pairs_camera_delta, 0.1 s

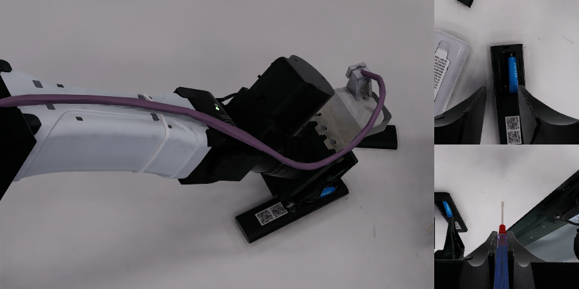R 275 54 641, -11 59 80, 47 74 -48, 13. L 118 44 744, 63 14 76, 40 78 -48, 38. Camera 696, 0 -53 -85

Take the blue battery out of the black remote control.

R: position x=+0 y=+0 z=+0 rotation rx=+0.0 ry=+0.0 rz=-0.1 grip=-13 | L: position x=+6 y=-4 z=-19 rotation rx=+0.6 ry=+2.6 rz=-0.7 grip=-2
